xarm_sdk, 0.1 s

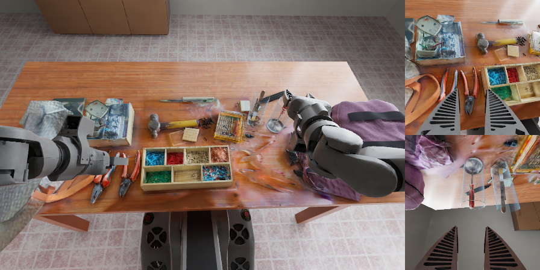R 646 -317 223, 85 -23 -47, 26 97 0, 58. L 466 254 140, 38 -14 -92, -11 -99 10, 59. Camera 188 22 742, 52 -5 -85, -4 -100 3
right.set_servo_cartesian([646.1, -317.4, 222.6, 179.5, 61.8, 164.6])
right.set_gripper_position(413)
left.set_servo_cartesian([465.8, 253.6, 140.0, 173.5, -22.7, -3.6])
left.set_gripper_position(419)

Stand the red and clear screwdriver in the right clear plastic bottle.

finish()
